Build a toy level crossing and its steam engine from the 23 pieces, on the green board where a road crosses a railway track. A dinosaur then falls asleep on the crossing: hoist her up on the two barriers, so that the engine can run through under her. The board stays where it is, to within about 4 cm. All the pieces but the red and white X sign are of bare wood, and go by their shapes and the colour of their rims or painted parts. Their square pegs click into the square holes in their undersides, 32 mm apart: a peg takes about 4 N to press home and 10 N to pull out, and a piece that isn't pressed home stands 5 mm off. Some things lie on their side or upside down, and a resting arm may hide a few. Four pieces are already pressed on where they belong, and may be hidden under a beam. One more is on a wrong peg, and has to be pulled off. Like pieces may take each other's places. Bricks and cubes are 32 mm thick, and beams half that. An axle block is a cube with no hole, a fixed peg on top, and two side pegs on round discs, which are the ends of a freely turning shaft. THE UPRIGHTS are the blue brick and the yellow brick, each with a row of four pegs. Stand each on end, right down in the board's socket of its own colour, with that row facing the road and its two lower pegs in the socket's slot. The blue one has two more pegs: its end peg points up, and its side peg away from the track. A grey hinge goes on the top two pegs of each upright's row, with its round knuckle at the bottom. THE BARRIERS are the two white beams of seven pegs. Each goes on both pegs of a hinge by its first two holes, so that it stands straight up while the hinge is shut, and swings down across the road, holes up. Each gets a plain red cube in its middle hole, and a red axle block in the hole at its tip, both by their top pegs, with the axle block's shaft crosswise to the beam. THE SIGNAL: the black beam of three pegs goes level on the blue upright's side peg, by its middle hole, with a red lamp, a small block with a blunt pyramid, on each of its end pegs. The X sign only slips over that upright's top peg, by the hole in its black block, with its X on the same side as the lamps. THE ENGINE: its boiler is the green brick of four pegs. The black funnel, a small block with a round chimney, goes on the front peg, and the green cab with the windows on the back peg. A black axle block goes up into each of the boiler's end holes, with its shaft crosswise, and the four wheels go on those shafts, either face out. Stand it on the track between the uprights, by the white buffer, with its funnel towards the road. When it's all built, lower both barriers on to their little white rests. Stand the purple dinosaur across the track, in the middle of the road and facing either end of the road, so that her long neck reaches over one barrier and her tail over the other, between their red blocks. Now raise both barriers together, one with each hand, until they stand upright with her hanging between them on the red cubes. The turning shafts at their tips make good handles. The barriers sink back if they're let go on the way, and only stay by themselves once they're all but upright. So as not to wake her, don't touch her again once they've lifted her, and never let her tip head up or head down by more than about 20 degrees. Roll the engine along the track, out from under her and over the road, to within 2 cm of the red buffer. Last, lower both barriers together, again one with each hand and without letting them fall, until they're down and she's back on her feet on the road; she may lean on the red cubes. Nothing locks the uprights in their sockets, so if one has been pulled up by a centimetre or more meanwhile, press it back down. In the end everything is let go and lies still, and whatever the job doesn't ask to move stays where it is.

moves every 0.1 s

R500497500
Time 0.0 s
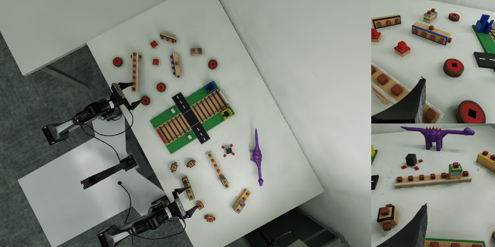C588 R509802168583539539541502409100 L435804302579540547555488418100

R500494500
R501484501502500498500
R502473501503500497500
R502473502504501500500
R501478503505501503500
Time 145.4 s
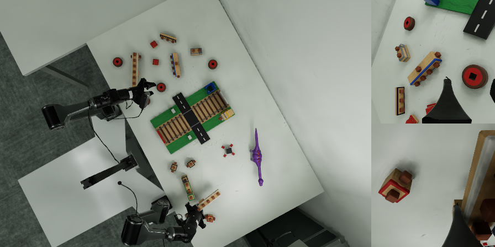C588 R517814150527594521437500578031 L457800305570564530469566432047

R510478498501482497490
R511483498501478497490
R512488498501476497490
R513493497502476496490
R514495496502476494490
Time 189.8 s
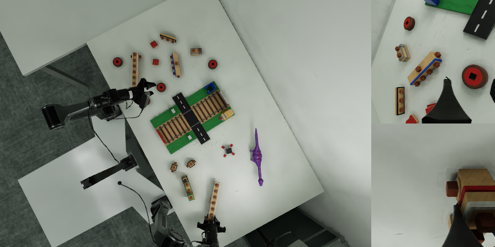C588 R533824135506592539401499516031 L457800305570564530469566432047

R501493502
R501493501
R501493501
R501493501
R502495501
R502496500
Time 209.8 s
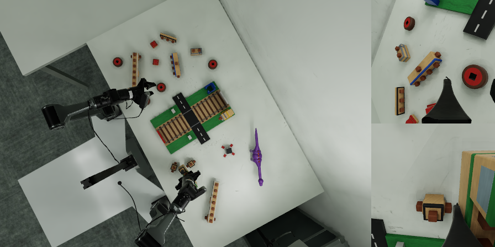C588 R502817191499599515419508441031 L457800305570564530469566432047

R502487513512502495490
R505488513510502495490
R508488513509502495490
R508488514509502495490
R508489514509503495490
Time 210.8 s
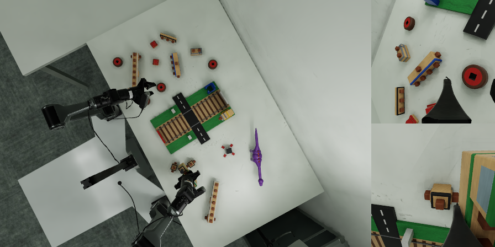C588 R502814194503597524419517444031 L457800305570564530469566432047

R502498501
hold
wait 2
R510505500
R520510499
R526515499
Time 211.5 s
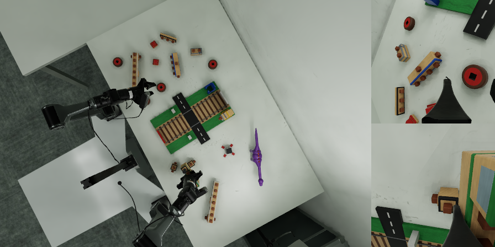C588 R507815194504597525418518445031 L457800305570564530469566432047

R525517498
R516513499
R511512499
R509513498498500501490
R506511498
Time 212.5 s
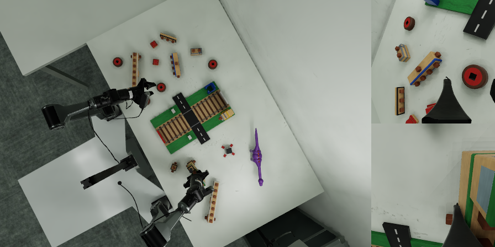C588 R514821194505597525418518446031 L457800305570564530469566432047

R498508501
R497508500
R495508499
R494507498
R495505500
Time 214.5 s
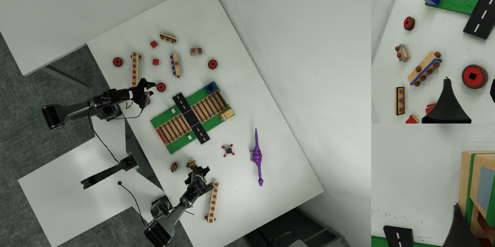C588 R515821197505598518418514445031 L457800305570564530469566432047

R494503495492499503490
R494503495491500503490
R494503494491500504490
R494504494490499504490
R495503494490499503490
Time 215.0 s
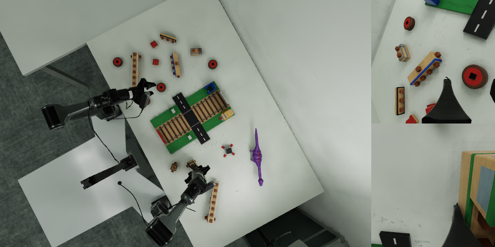C588 R515821198503599511418508444031 L457800305570564530469566432047

R495503494490499503490
R494503494490500503490
R494503493490500503490
R495504493492499503490
R495504494494499503490
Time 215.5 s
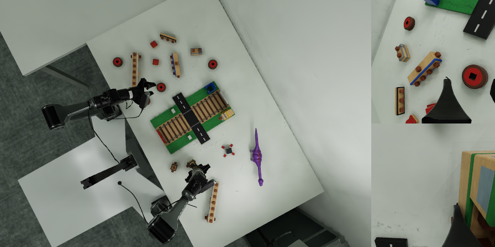C588 R515820198501600504417503444031 L457800305570564530469566432047

R495504493495499502490
R495504493496499502490
R495504494496499502490
R495504494496499502490
R495504494496499502490
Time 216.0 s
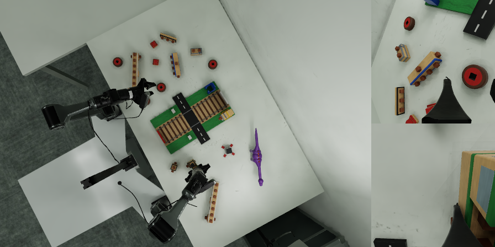C588 R515820198501600502418502443031 L457800305570564530469566432047

R495504494497500502490
R496504495
R496504495
R496504495
R497503496
R497503496
R497503496
R497503496
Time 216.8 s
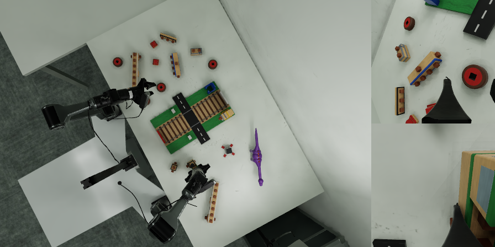C588 R515820197501600502417502444031 L457800305570564530469566432047

R497503496
R497503496
R497503496
R498503497
R498503497
R498503497
R497503497
R498497497
R499492497
R497489497
R497487500
R493484502503500497490
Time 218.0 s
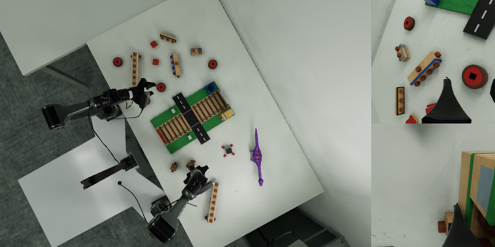C588 R511820194496600495418494443031 L457800305570564530469566432047

R490482503504500496490
R495483506506501496490
R497483508507501495490
R497483509507501495490
R496483509507502495490
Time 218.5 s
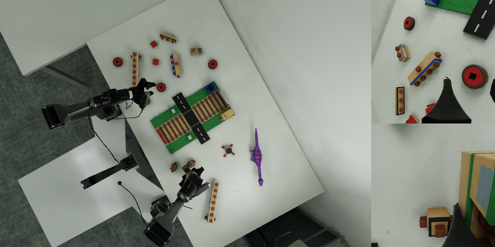C588 R506817191495600493419492441031 L457800305570564530469566432047

R499484510507502495490
R501485510507502495490
R501485510507502495490
R500485510508502496490
R500485510508502496490
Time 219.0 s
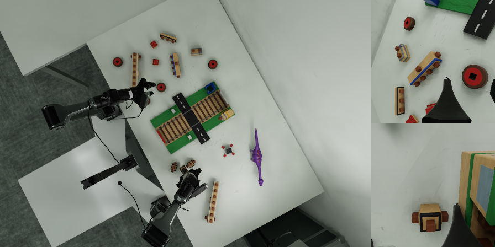C588 R503816190496600493419492442031 L457800305570564530469566432047

R499485510508502496490
R501487511507502496490
R503488512507502496490
R505489513508502496490
R506489513508502496490
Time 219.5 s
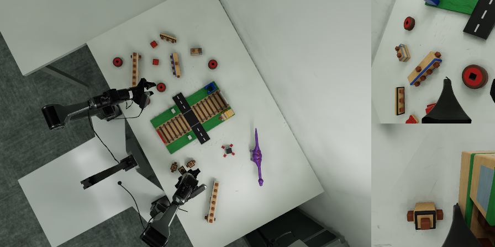C588 R501815190496600492419492442031 L457800305570564530469566432047

R506489513508502496490
R506489513508502495490
R506490512507501496490
R505493511506501497490
R504496509504501498490
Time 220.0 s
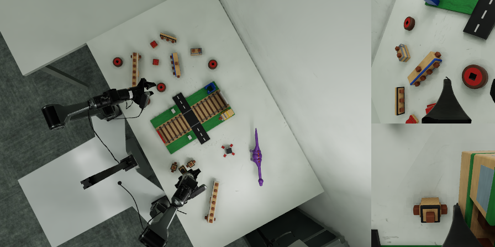C588 R502813191499600497418497442031 L457800305570564530469566432047

R503498505
R501499503
hold
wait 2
R508503502
R517506504
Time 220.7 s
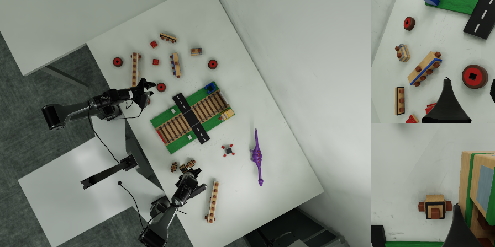C588 R504812193500600499418499443031 L457800305570564530469566432047

R522510506500499499490
R523513505
R515510502
R513510501
R512510501
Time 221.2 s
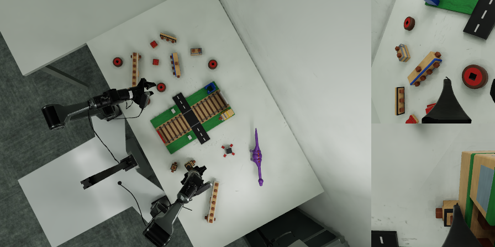C588 R510816195501600500418500443031 L457800305570564530469566432047

R512509501
R510509500
R508510499
R506510498
R504507498
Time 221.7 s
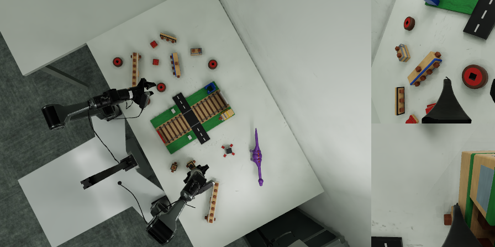C588 R513818196501600500418501443031 L457800305570564530469566432047

R502505497
R501504497
R501504497
R501504496
R501503497
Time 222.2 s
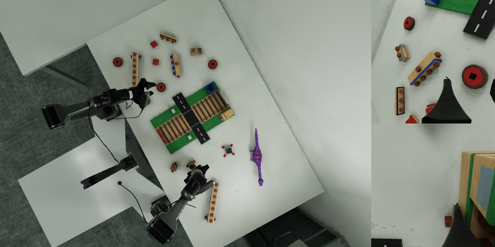C588 R514819196500600500418500443031 L457800305570564530469566432047

R500503498
R500502498
R500502498
R499502498
R499502499
R499502499
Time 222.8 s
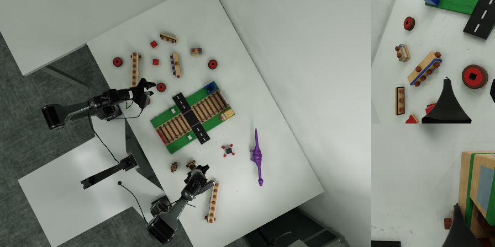C588 R514820196500600499418500443031 L457800305570564530469566432047

hold
R500502500
hold
hold
R500501500
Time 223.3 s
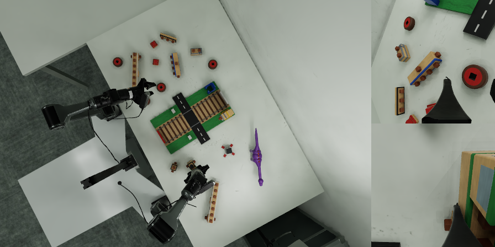C588 R514820196500600499418500443031 L457800305570564530469566432047

hold
R500502500
R500502500
R500503500
R500504500
R500504500
R500504500
R500504500
R500504500
R500504500
R500504500
R500504500
R500504500
R500504500
R500504500
R500504500
R500504500
R500504500
R500504500
R500504500
R500498500
R499493500
R496490499499500501490
R493488499
R487485498
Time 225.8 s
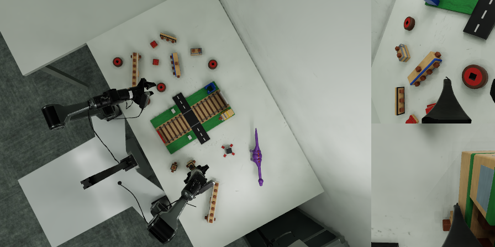C588 R513820195500600499418499442031 L457800305570564530469566432047

R483483497
R486486497
R485488495
R485488494
R485488494
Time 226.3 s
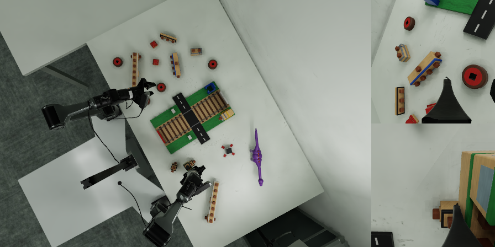C588 R508816195500600499419500442031 L457800305570564530469566432047

R488490495
R490491496
R490491496
R489491495
R489491495
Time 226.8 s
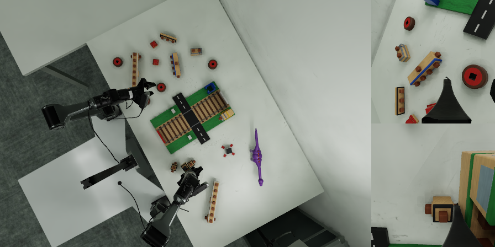C588 R505814194500600499418500442031 L457800305570564530469566432047

R489491495
R492492496
R494493497
R496494497
R496495497
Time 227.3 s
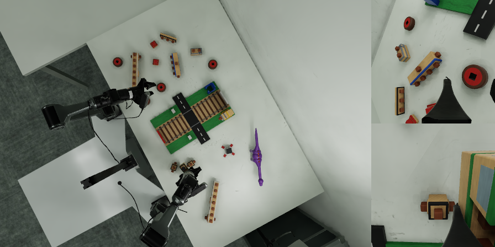C588 R504814194500600499418500442031 L457800305570564530469566432047

R496495497
R496494497
R497495498
R499497499
R500498501
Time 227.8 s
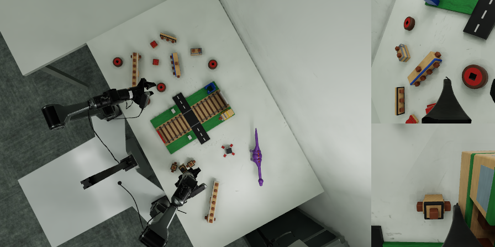C588 R502813193499600498418498442031 L457800305570564530469566432047

R501498502
R501498502
R501499502
hold
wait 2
R507502501
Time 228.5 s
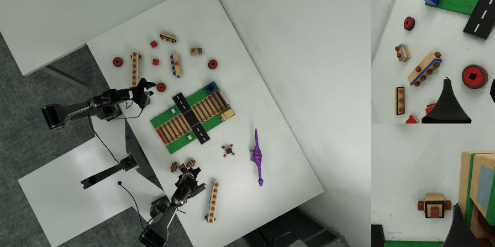C588 R503812193500600499418499442031 L457800305570564530469566432047

R513505502
R520509504
R524513505
R519511504
R517510505
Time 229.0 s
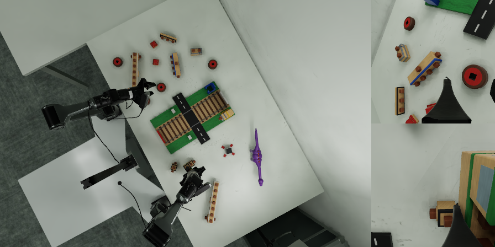C588 R509815194499600498418498443031 L457800305570564530469566432047

R515510504501500499490
R514510504
R512510503
R511510502
R509510501
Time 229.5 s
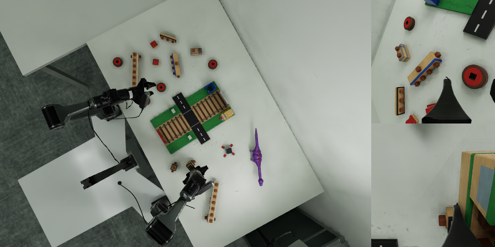C588 R512818195499600498417498444031 L457800305570564530469566432047

R507507501
R505505501
R504504500
R504504500
R504504500
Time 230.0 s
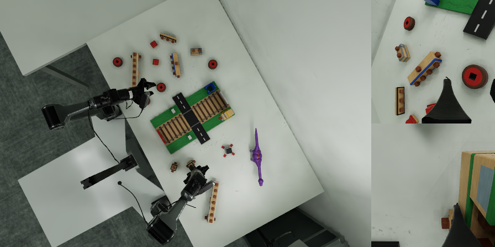C588 R513819195499600498418499443031 L457800305570564530469566432047

R503503500
R501502500
hold
R500502499
R500502499
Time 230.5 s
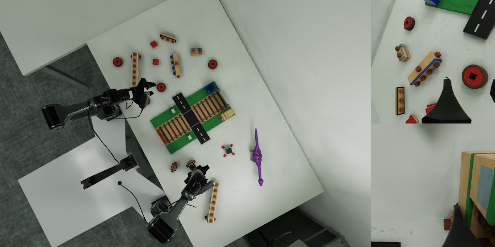C588 R514819195500600499418499443031 L457800305570564530469566432047

R500502499
R499502499
R499502499
R499502499
hold
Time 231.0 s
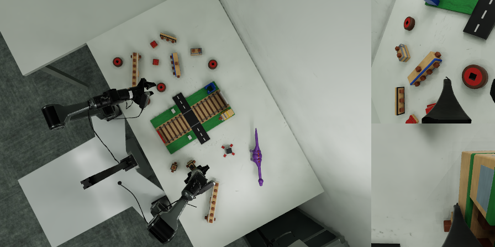C588 R514820195500600499418499443031 L457800305570564530469566432047

hold
R500501500
R500502500
R500502500
R500502500
R500503500
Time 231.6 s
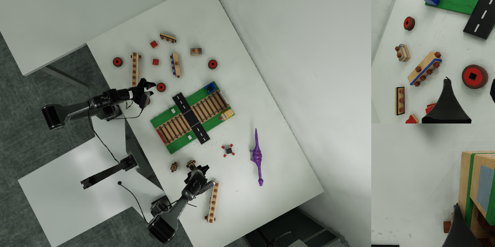C588 R514821195500600499418499443031 L457800305570564530469566432047

R500503500
R500503500
hold
hold
hold
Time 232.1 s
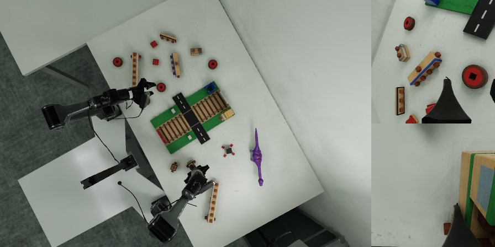C588 R514822195500600499418499443031 L457800305570564530469566432047

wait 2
R500503499
R499506498499500501490
R499508497
R498509496
R498508496
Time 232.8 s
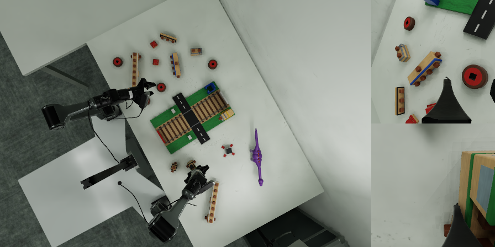C588 R514823195500600499418500443031 L457800305570564530469566432047

R498507496
R498506497
R499505497
R499504497
R498504497
R498504497
R499504497
R499504497
R499504497
R499504497
R499504497
R499504497
R499498498
R499491499
R498487500
R498484501500500500490
R492481501
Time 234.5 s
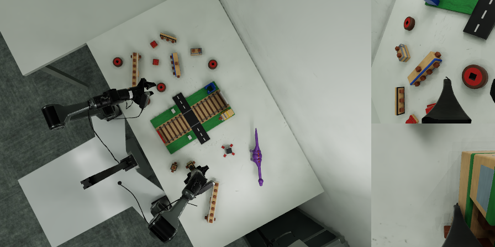C588 R513822194498600497418497443031 L457800305570564530469566432047

R486478501
R483477499
R481480497
R483483497
R487486499
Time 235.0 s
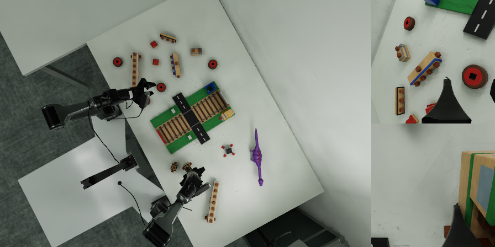C588 R508817193499600498418498443031 L457800305570564530469566432047

R489487499
R490487499
R490487499
R490487499
R489487499
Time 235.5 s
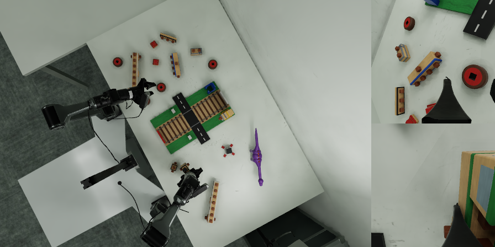C588 R505815192499600498418499443031 L457800305570564530469566432047

R490488500
R493490500
R496491501
R497492501
R497492501
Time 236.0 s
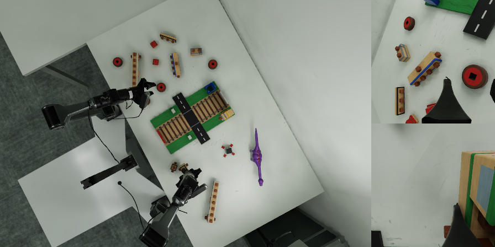C588 R503814192499600498418498443031 L457800305570564530469566432047

R497492501
R498493501
R499495502
R500496502
R501498502
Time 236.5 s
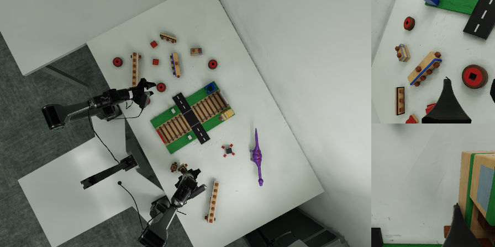C588 R503813191500600498418499443031 L457800305570564530469566432047

R501499502
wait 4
R499492506502498500490
R498483512505496498490
R489480518507491498490
R481481520508486499490
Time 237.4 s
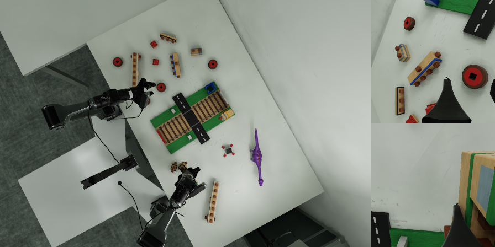C588 R502808196503600504421505438031 L457800305570564530469566432047

R471487520508482500490
R465491519508480501490
R461495516507479502490
R459500514507479502490
R457505510507479502490
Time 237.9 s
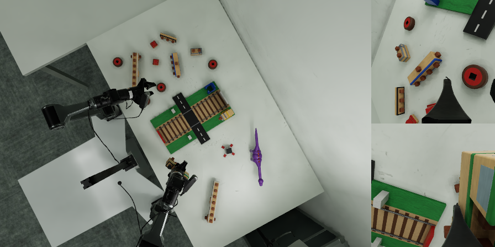C588 R487805202499599513441510420031 L457800305570564530469566432047

R459507509507480502490
R471506506506486502490
R476508505505488502490
R479510503505489502490
R479511503505489501490
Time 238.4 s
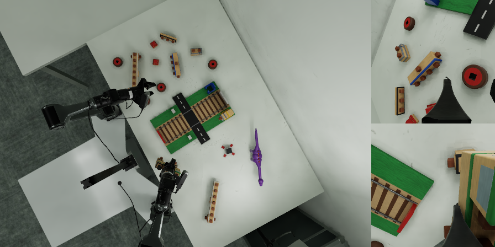C588 R476808204493598518458513410031 L457800305570564530469566432047

R482509502504491501490
R487509502503494501490
R491510502503496501490
R494510501502497500490
R495510501502497500490
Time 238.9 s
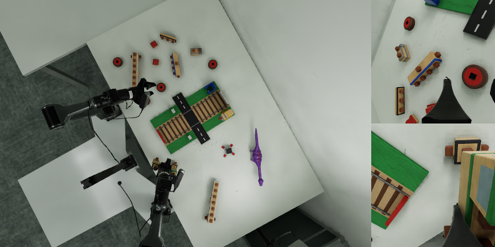C588 R471811204491598520464515408031 L457800305570564530469566432047

R495510501502497500490
R495511501502497501490
R495509501
R497507501
R498505501
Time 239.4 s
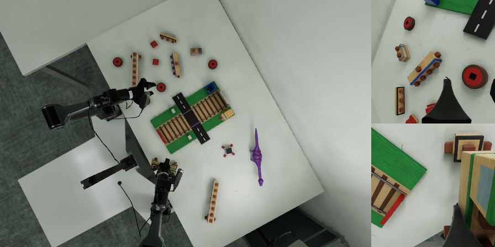C588 R470813203490597521466517407031 L457800305570564530469566432047

R499504501
R499504501
R499504501
R499504501
R500502501
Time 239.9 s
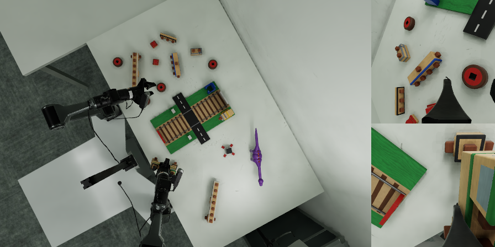C588 R470814204489597521467517407031 L457800305570564530469566432047

R500501500
hold
hold
R505502499
R510504499500501500490
R512507499500502499490
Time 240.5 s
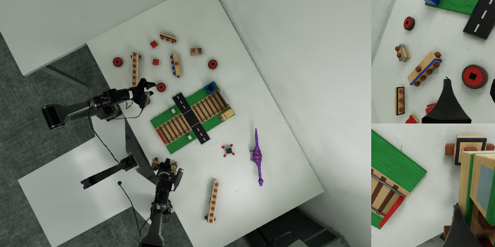C588 R471815203489597521467517407031 L457800305570564530469566432047

R512510499
R508507499
R505504499
R502501500
hold
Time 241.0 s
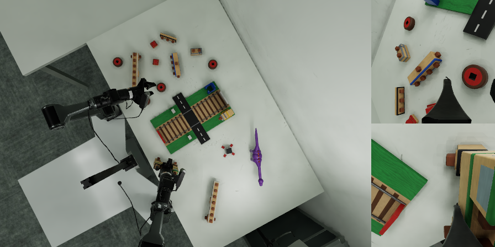C588 R473817203490597522466517407031 L457800305570564530469566432047

R500502500
R499504501
R499505501
R499505501
R499503501
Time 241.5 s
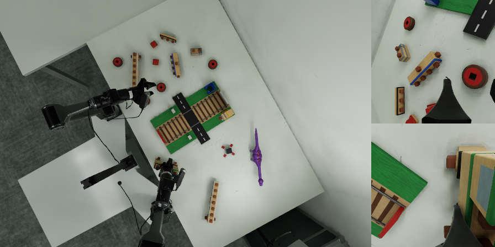C588 R473818203490597522466517408031 L457800305570564530469566432047

hold
R499501502
R499501503
R499501504
R498501505
R498501505
R497501505
R498501504
